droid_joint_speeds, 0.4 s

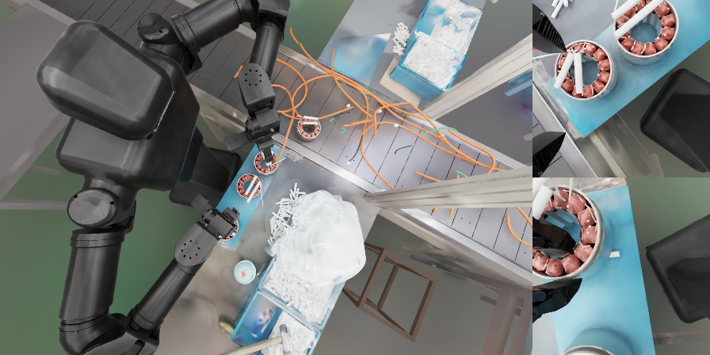R joints 108 -99 -82 -146 27 5 77, 235 -221 34, 1 1 -100, 45 89 1, 31. L joints 83 134 79 -139 -2 36 -81, 307 85 112, 0 0 -100, -55 84 0, 94. Camera 371 -159 825, -4 18 -98, 98 21 0

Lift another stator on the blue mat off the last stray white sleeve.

[-0.10, 0.07, -0.09, -0.09, -0.16, -0.03, 0.10, 1.00, 0.00, 0.00, 0.00, 0.00, 0.00, 0.00, 0.00, 0.00]
